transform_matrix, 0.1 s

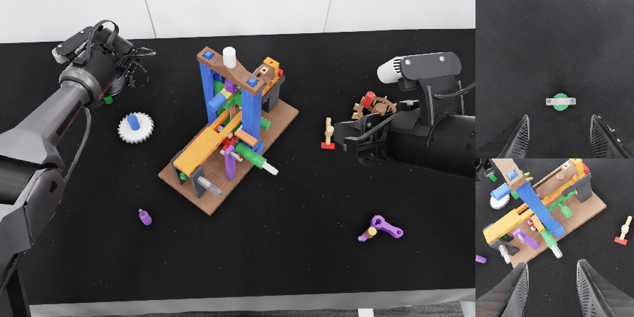R 260 -151 280, 58 44 -69, 32 -90 -30, 36. L 510 259 66, 36 35 -87, 68 -73 -1, 48. Camera 2 -3 704, 47 0 -88, -4 -100 -2
right matrix: 0.753 0.318 0.576 0.260 0.046 -0.898 0.437 -0.151 0.656 -0.303 -0.691 0.280; gripper: 0.036
left matrix: 0.636 0.680 0.363 0.510 0.586 -0.733 0.346 0.259 0.501 -0.007 -0.865 0.066; gripper: 0.048

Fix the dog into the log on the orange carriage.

right matrix: 0.675 0.405 0.617 0.244 0.142 -0.891 0.431 -0.159 0.724 -0.203 -0.659 0.290; gripper: 0.037
left matrix: 0.628 0.685 0.371 0.511 0.588 -0.729 0.350 0.260 0.510 -0.002 -0.860 0.070
